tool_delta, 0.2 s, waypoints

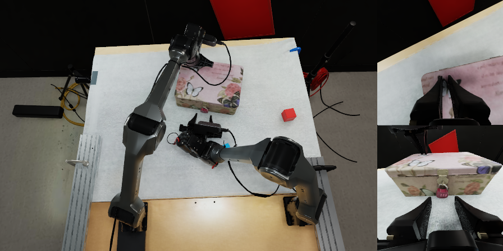R 41 922 384, 18 32 93, 98 0 -19, 49. L 11 852 590, 15 90 41, 94 0 -35, 11. Camera 950, -1 93 36, 100 2 0

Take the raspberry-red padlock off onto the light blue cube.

R501497513501499502501 L500500500500500500499
